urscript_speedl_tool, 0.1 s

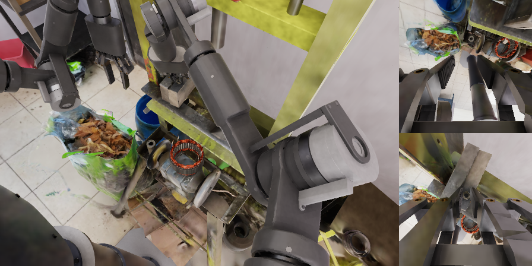R -62 561 529, 5 89 45, 100 -1 -10, 15. L -240 562 514, -5 99 -13, 92 0 -39, 43. Camera 1654, 0 86 51, 100 0 0

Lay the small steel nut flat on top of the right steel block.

speedl(in_tool([-0.003, 0.000, 0.004, 0.00, 0.00, 0.00]), a=5) # right
rq_move(255) # right
speedl(in_tool([0.000, 0.000, 0.000, 0.00, 0.00, 0.00]), a=5) # left
rq_move(101) # left
